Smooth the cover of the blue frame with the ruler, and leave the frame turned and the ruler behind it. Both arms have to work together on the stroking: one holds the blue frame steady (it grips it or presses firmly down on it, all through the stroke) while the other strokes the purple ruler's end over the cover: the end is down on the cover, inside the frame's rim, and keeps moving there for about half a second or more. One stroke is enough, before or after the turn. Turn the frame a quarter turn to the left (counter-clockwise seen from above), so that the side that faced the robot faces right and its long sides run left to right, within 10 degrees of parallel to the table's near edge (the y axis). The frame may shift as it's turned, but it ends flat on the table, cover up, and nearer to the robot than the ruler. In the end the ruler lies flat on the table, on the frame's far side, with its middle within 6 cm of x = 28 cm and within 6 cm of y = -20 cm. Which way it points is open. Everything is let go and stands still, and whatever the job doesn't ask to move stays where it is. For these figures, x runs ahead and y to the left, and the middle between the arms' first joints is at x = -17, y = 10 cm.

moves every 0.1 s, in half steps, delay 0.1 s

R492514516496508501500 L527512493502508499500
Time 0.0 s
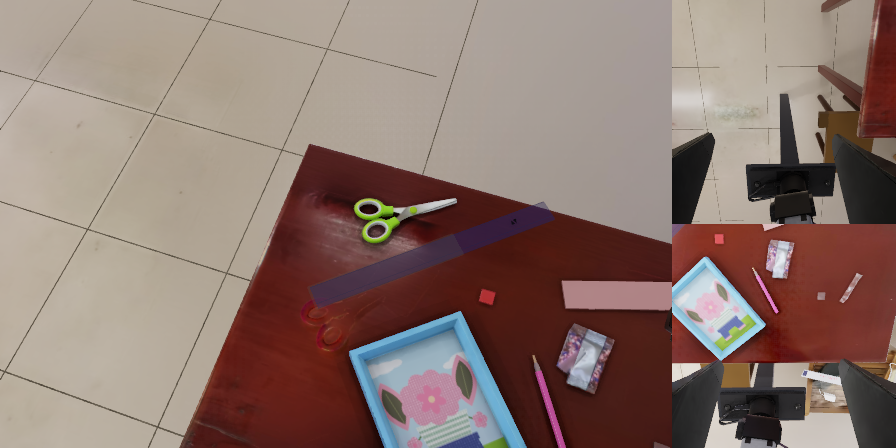C563 R569602287518587547596493474087 L430596329521586546593497464087

R482528533491516504500 L556524485503514500500
R467554560483534507491 L601540470506528498491
R459572581476550512491 L631546456509534496491
R454586591475562513488 L645554449511536495488
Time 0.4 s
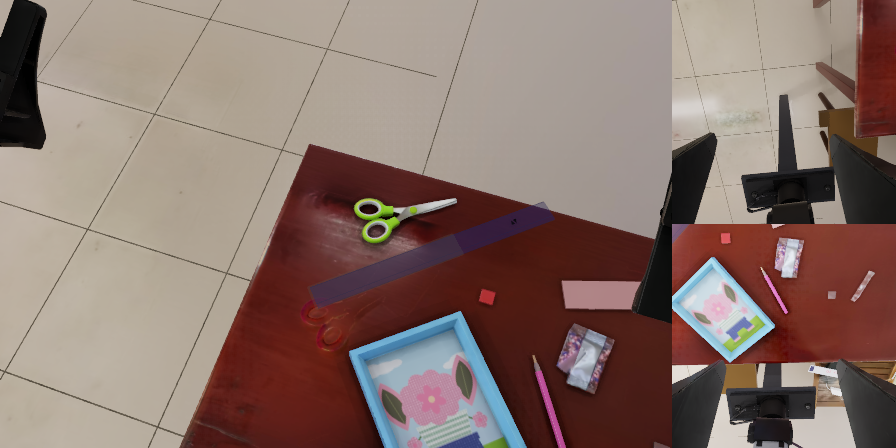C563 R563609294517591537595495469079 L445604326529585544586497449078

R455584596478570513493 L645560449508534494493
R455576598484572512490 L642566451507532495490
R453570600489570513494 L640568452507532495494
R452574598490568514491 L640574455507532495491
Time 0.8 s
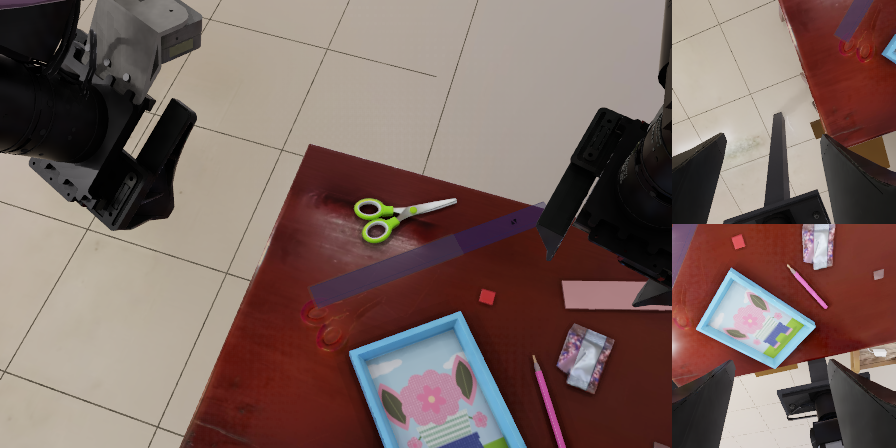C563 R556625307517597517585494447068 L469614318541582540572498431068

R451580596492566516494 L639584458505532497494
R448586593492562516491 L635594458502532499491
R445590593494558519494 L632596458502534499494
R445596588497552520493 L629602457502534499492
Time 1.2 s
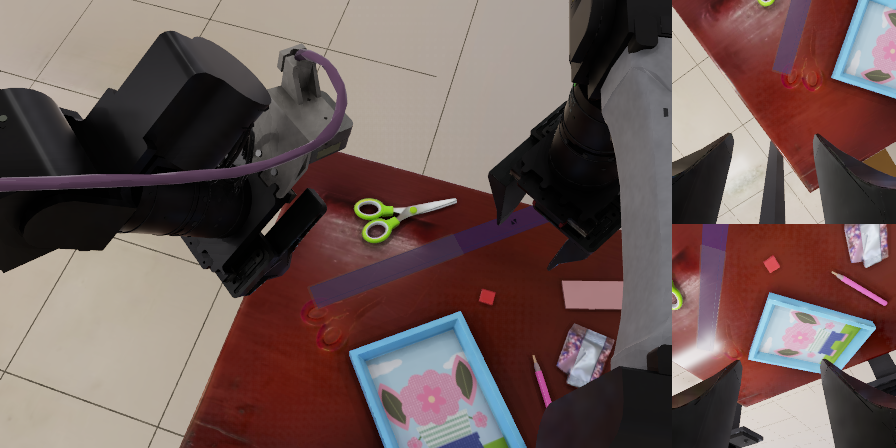C563 R548643323512599501564493423056 L497630310554578532553498415056

R445602581498548518500 L625608458502534499495
R454594570502538516500 L610616461500530500494
R460584555502530513500 L595620465501528502500
R472576540501522509500 L567614470501522502500
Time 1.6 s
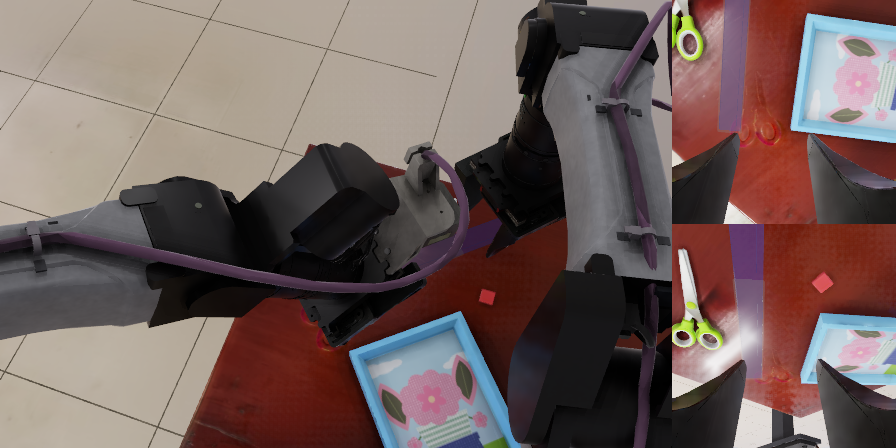C563 R542661334504600498549496413053 L518649305560576525540499408048

R476580525499516506500 L546606475500516503500
R480572509496510505500 L524580483500510503500
R481558501495506503500 L515558487498508501500
R486534500497504502500 L507530490500506500500
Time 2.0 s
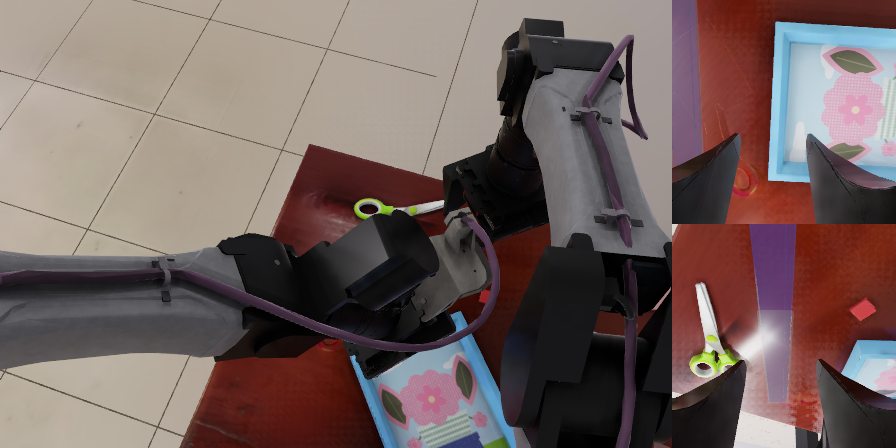C563 R541671337502600498544497410053 L523664302560577522535499407048

R487518502 L506512491500506500500
R488514501 L506504491
R488514501 L505504494
R488512501 L505504494
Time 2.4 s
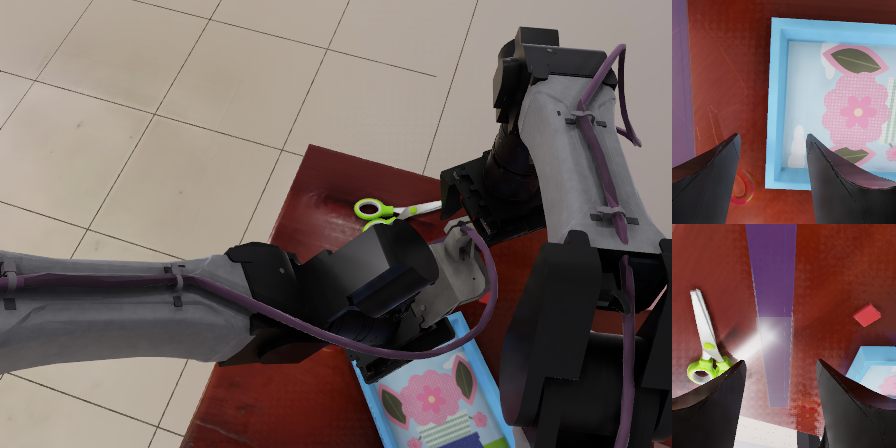C563 R541672337502600498544497410053 L523665302560577522535499406048

R488512501 L505504494
R490512500 L505504494
R494510499 L504504495
R497506500 L503500498
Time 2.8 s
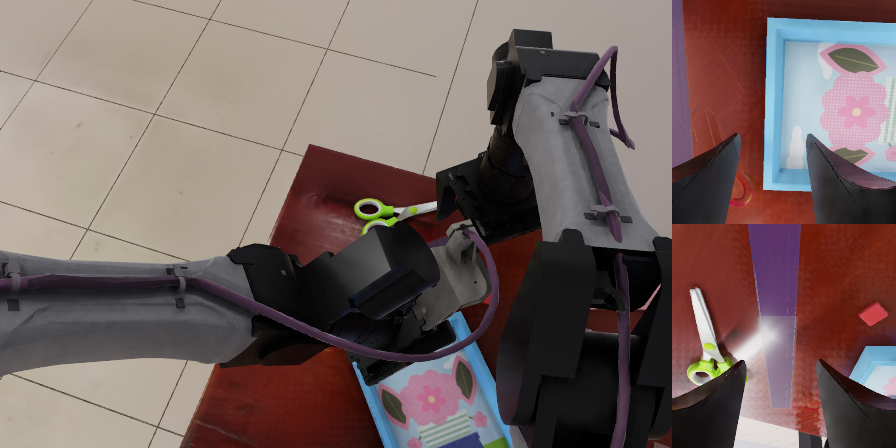C563 R539673337502600498543497410053 L524665302561577521534499406048

hold
hold
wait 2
R500504500497500500500 L502504503
R499510498 L505508507500502500500
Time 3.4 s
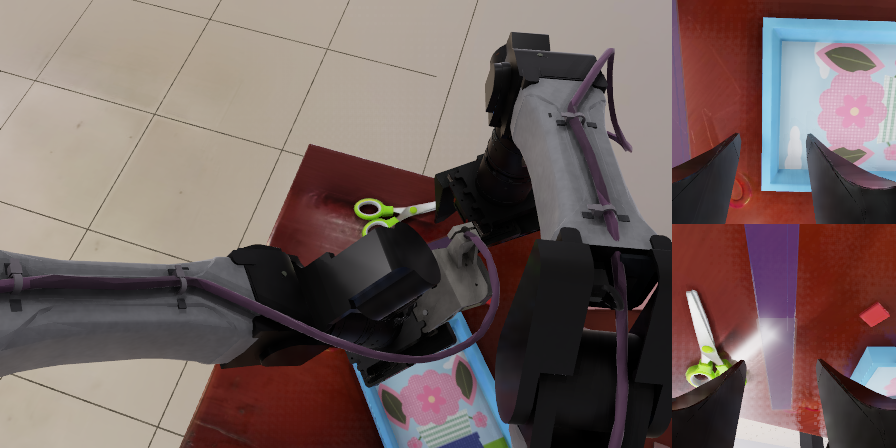C563 R539674337502600497543497410053 L524665301561577521533499406048

R499510498496500501500 L505510507
R499508498 L503512508
R498508501497500500500 L506508508500502497500
R498506501 L503506508
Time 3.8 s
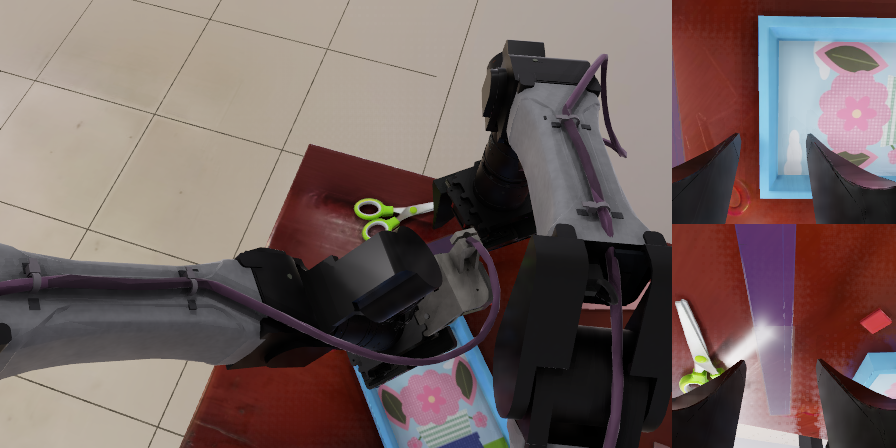C563 R539677336501600494543494410053 L525668301561577519531499405048

R498508504 L499512506
R500508503 L495518503
R500508503 L492520503
R500512500 L490518503
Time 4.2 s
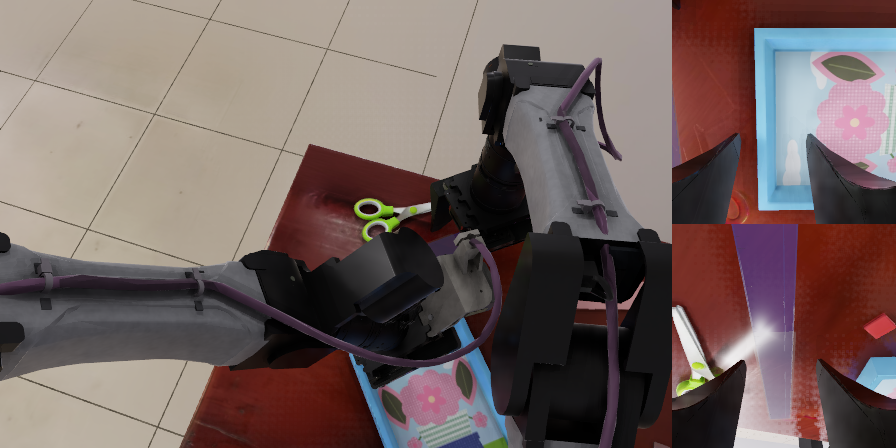C563 R538678336501600494543494410053 L526669301563576519530499405048

R500516497 L492510503
R499518496 L492506503
R501518494 L493506505
R500518497 L493506505
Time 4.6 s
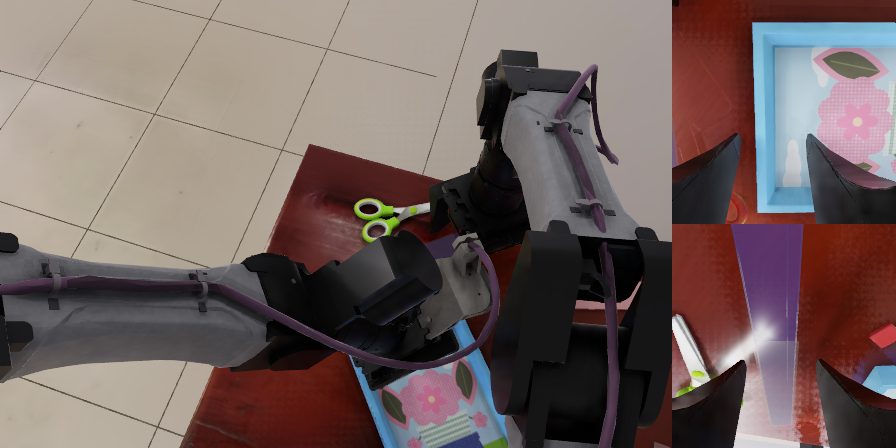C563 R538680336501600494543494410053 L525670301562576519530499405048

R500516497 L493504505
R500500500 L500500500
R500500500500500500500 L500500500
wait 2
R500500500500500500460 L500502500500500500478
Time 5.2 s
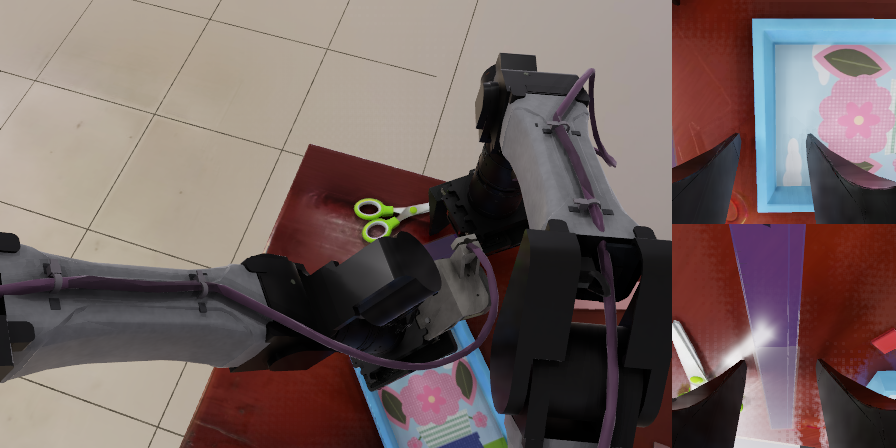C563 R538681336501600495543495410052 L525670301562576519530499405048

R500500500500500500460 L500504500500500500478
R500500500500500500477 L500504500500500500461
R500500500500500500485 L500504500500500500473
R500500500500500500485 L500504500500500500489
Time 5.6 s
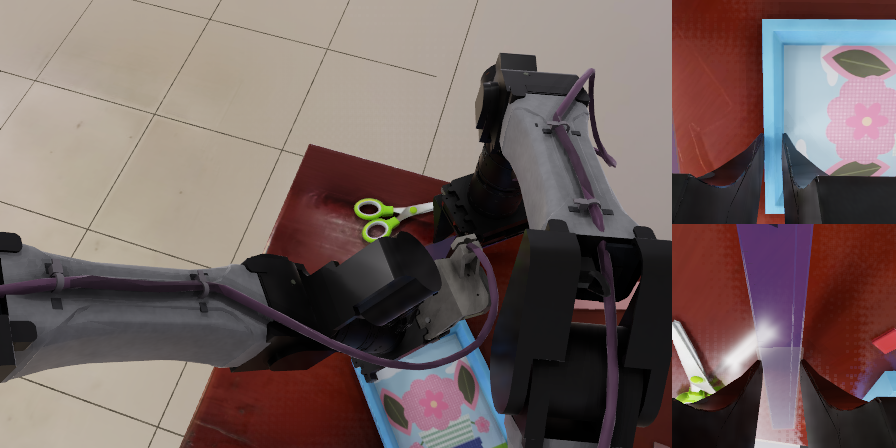C563 R538681336501600495543495410028 L525670301562576519530499405012

R500500500500500500485 L498504501500500500489
L497504500501500502489
L497504500
hold
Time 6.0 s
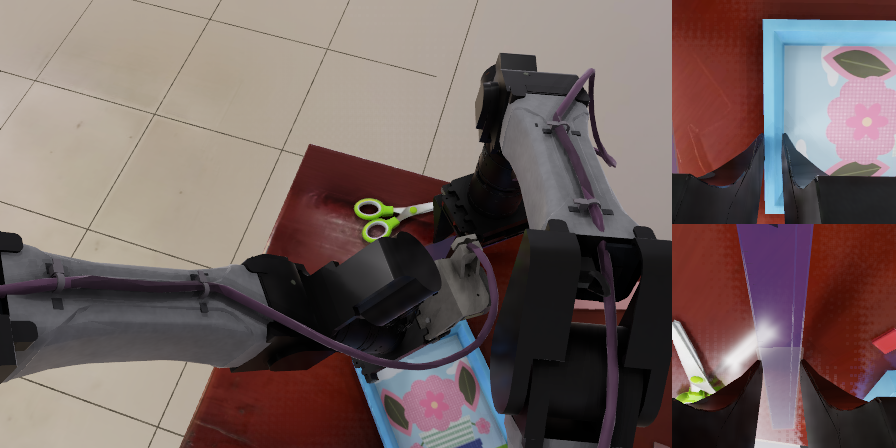C563 R538681336501600495543495410028 L525670301563576518530498405012

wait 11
R502476506 L498478501
R504452512 L498454501
R518406529505502497490 L492418496502494499490
R534370545511502495490 L489384491501490494490
R577378539516506488490 L485386486505464487490
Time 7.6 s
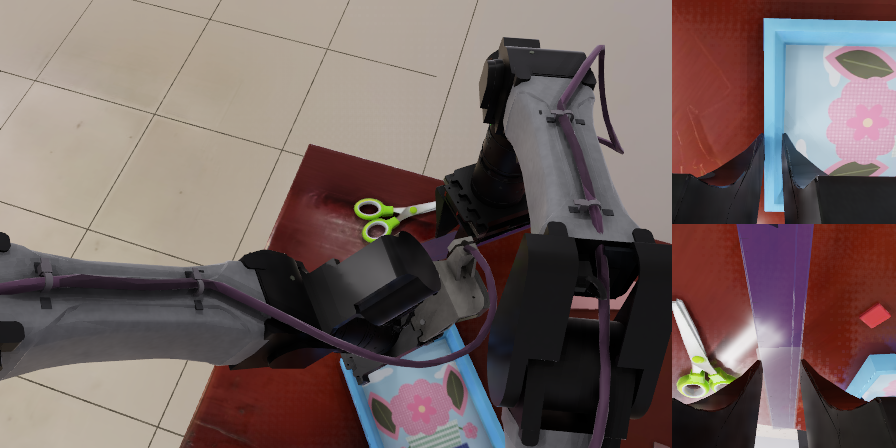C563 R538670337501599490543490410028 L519669299554583517531499405012

R613406528522510482490 L491394480509438479490
R653434497517516476490 L485420464508418477490
R670444477512518469490 L471448459503406480490
R639432433511518463490 L471460462505398479490
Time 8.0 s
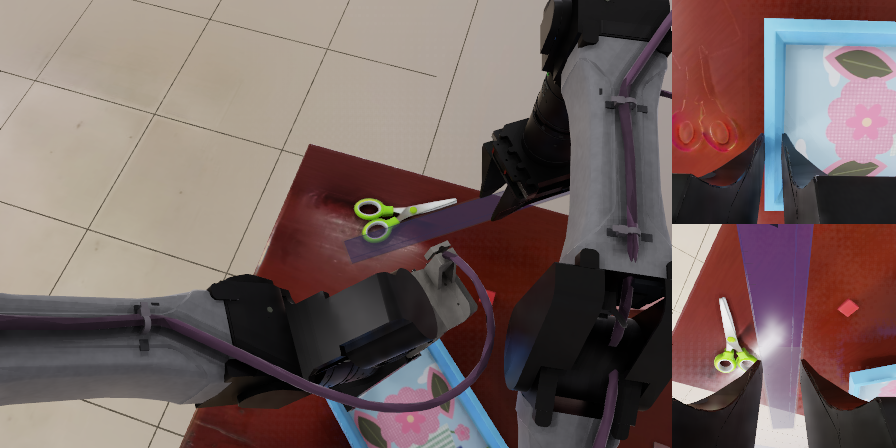C563 R556662340507600496534494406028 L514664292545582535555505417011

R603404403516516457490 L477460465507394475490
R551384371516516454490 L492470469511398470490
R519388361518518453490 L504484478512404469490
R493414358513520456490 L519506496512428469490
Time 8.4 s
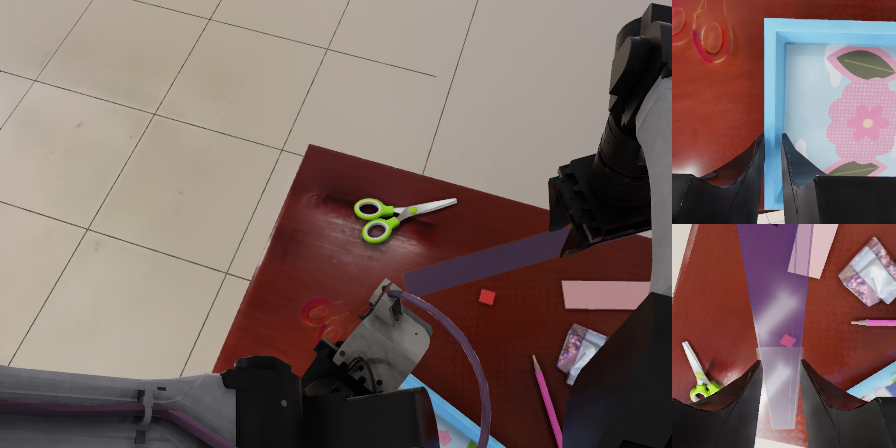C563 R567651322525597500524494403028 L507666282525582552584509446011

R473436362508520460490 L525522511511452470490
R467448367509520461490 L521516519509470479490
R469452370512522462490 L511512519510480486490
R480492389513522464490 L506504515509486491490
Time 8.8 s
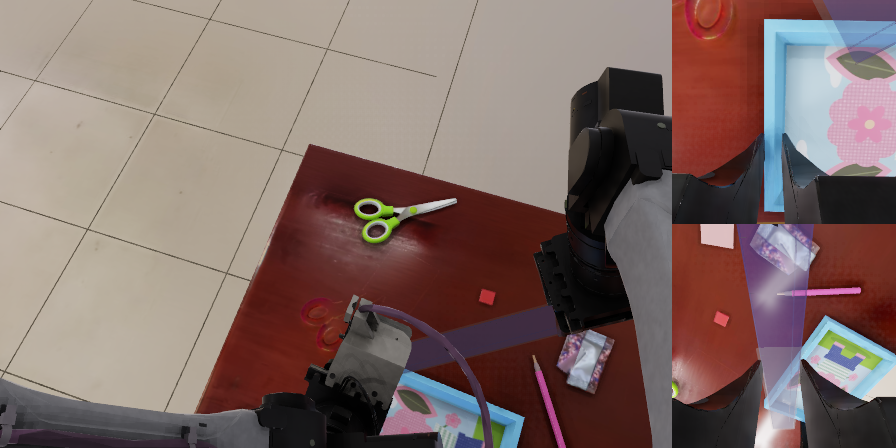C563 R559645299540592499518491402028 L510670282523578558592502461012

R488534410514522468490 L502502513505488494490
R504560443508518477490 L500500510504490495490
R513560474506514484490 L500498510502490496490
R519546492508508487490 L500498510502490496490
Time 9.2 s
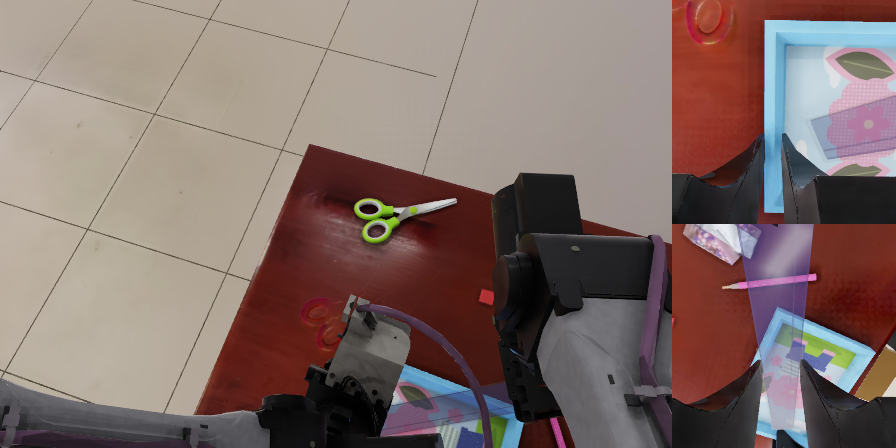C563 R556655287548587497509492401028 L510670282523577559592502461011

R518542494505504489490 L501498509504490495490
R526524491503502490490 L500498510504490495490
R534510489501502492490 L500498510502490496490
R541502488499500491490 L501498509503492498490
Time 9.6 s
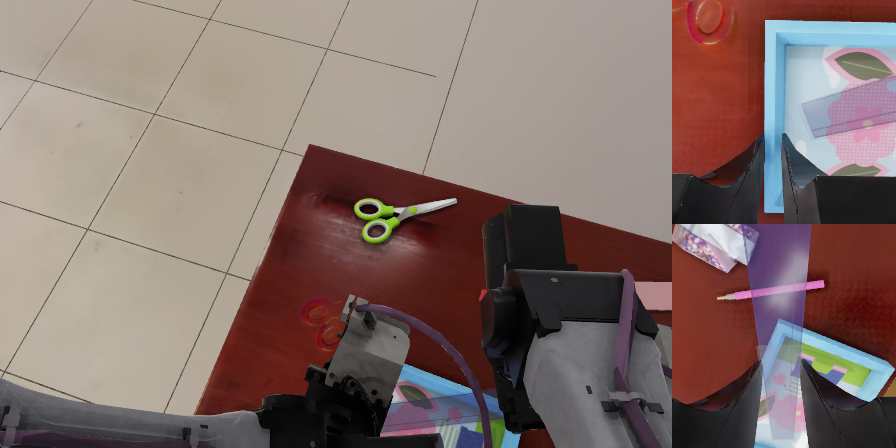C563 R557662287549587500508495400028 L510670283523577559593501462011

R547498486499500491490 L501498509503492498490
R550496487499500491490 L501498509503492498490
R548496485499498491490 L501498509503492498490
R548494485499498491490 L503498508502494496490
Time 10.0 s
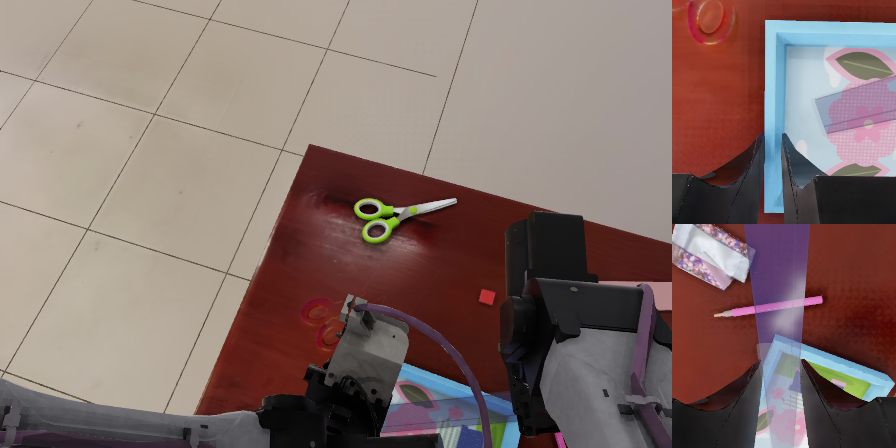C563 R562664287550587499507495400028 L510670283523577560593501463011

R548492485500498493490 L503498508502494496490
R548490485500498493490 L500498507503494498490
R547490484500496493490 L500498507
R546490485500496493490 L502498506
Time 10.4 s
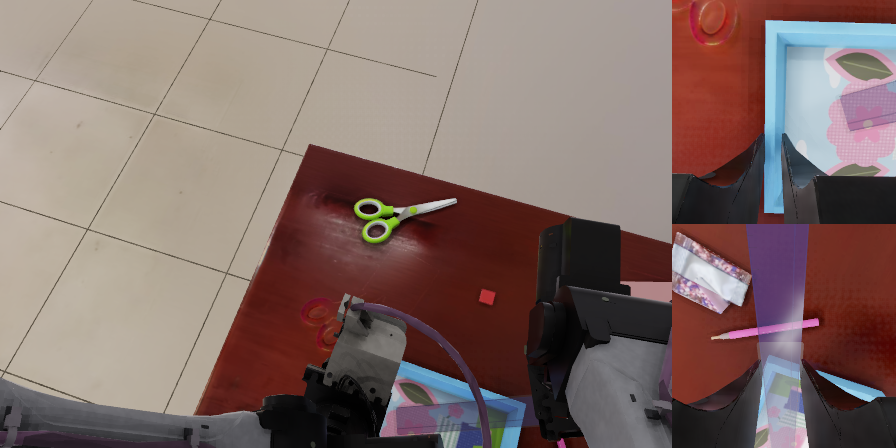C563 R567665286550587499506495400028 L510670283523576561594500465011

R544490483500496493490 L503498505
R543490484498496494490 L503498505
R543490484498496494490 L502498503
R534472489500496497490 L502498503
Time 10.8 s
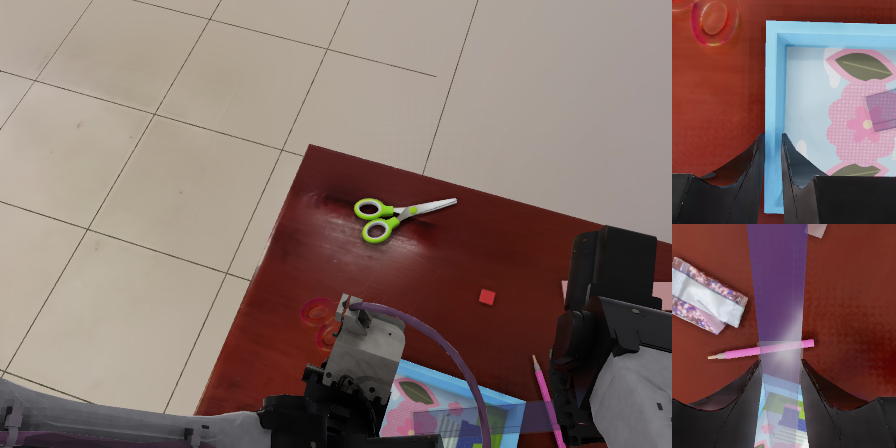C563 R572666285550587499507495400028 L511670283523576561594500465011

R525456490500498500490 L502498503
R519430496501498504490 L502498503
R521404512509498506490 L502498503
R522400524513498505490 L502498503
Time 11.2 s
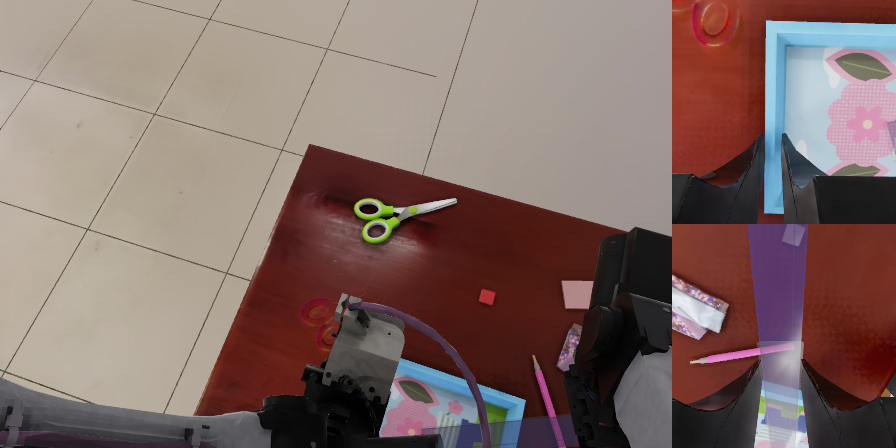C563 R573663282547588494507489401028 L511670283523576561594500466011

R519408521514498502490 L502498503
R515436514510498500490 L502498503
R514454510510498497490 L502498503
R515464507509498496490
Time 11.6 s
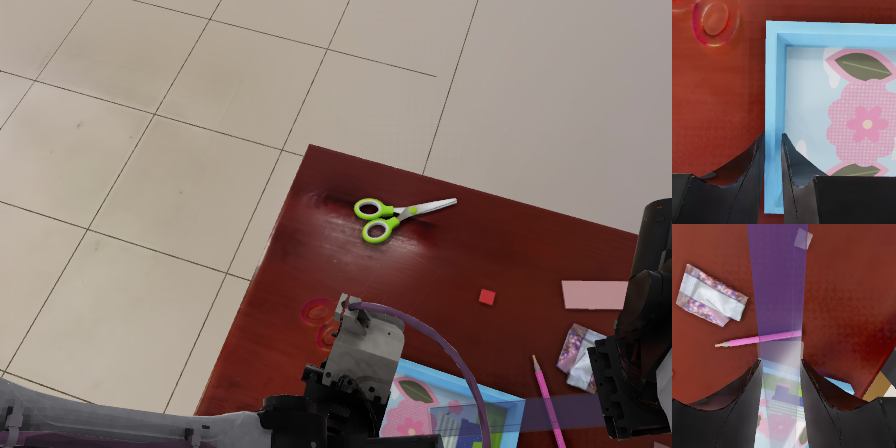C563 R574654284543590496508492401028 L511670283523576561594500466011

R515466504509500496490 L502498503
R515466504509500496490 L502498503
R515466504509500496490 L502498503
R512470504508500494490 L502498503
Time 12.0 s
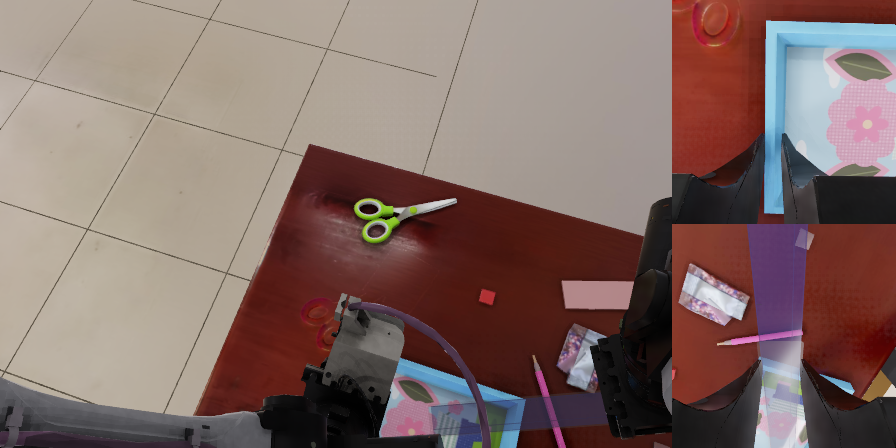C563 R575653285543590498508493401028 L511670283523576561594500466011

R507480503505500497490 L502498503
R504492499 L502498503
R504498499
L502498503
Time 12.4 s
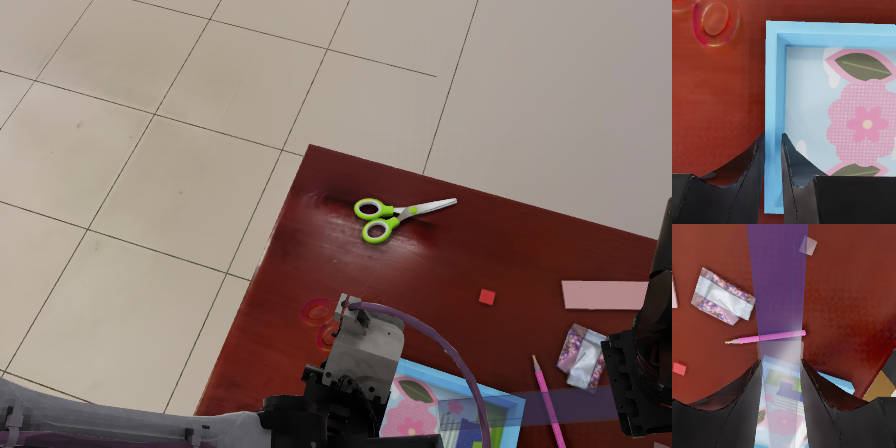C563 R575650285544590499508495400028 L511670283523576561594500466011

hold
hold
R505508528500502503490 L502492503
R510516556499504506490 L502486503
R517532596498508511490 L502486503
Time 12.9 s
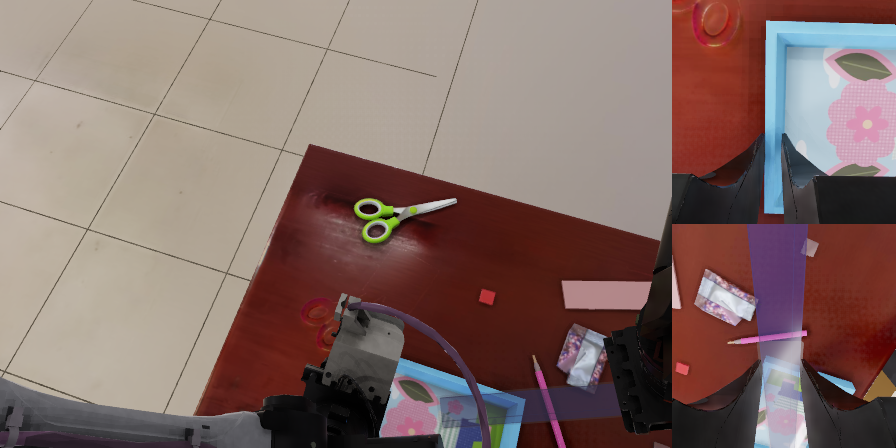C563 R576649287544590500508496400028 L510670283522576561594500466011

R516548619496510518490 L504486502
R512552634499514523490 L507482503500504500521
R509552638502514523490 L511478505500504500521
R507556637502516523490 L515476504500504500540
